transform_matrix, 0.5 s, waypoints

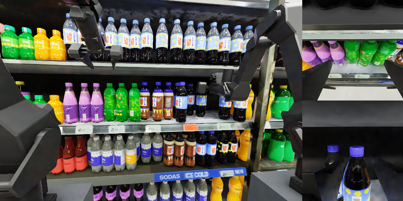R 503 -328 214, 99 -2 17, -2 -100 0, 45. L 352 250 287, 77 1 -64, 1 -100 0, 86. Camera -134 77 194, 99 -8 -11, -8 -100 1
right matrix: -0.169 -0.016 0.985 0.503 0.003 -1.000 -0.016 -0.328 0.986 0.001 0.169 0.214; gripper: 0.045
left matrix: 0.637 0.009 0.771 0.352 0.003 -1.000 0.010 0.250 0.771 -0.004 -0.637 0.287; gripper: 0.086

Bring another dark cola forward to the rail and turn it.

right matrix: -0.170 -0.014 0.985 0.542 0.002 -1.000 -0.014 -0.327 0.986 -0.001 0.170 0.216
left matrix: 0.636 0.009 0.772 0.352 0.002 -1.000 0.009 0.250 0.772 -0.004 -0.636 0.287
